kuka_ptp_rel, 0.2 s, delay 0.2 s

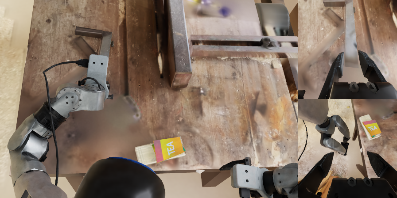R joints -43 -97 58 1 48 -24 78, 189 -202 102, -16 64 -75, 97 23 -1, 82. L joints -49 46 -22 1 -109 52 77, 373 185 56, 60 17 -78, 23 -97 -4, 32. Camera -19 -10 857, 44 5 -89, 29 -95 9

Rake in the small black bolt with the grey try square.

R: GRIP(82.2)
L: PTP_REL {A1 0.69, A2 3.38, A3 0.64, A4 -1.11, A5 4.20, A6 4.48, A7 -11.27}
L: GRIP(0.0)
